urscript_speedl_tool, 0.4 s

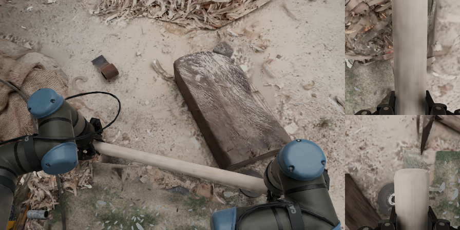R 277 793 109, 16 99 -5, -27 0 -96, 38. L -244 883 253, 16 99 -5, 27 0 96, 36. Camera 1001, 0 92 38, 100 0 0

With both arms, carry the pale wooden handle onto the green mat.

speedl(in_tool([0.003, 0.032, 0.042, 0.00, -0.06, -0.02]), a=5) # right
rq_move(255) # right
speedl(in_tool([-0.002, -0.039, 0.012, 0.00, 0.05, -0.02]), a=5) # left
rq_move(255) # left
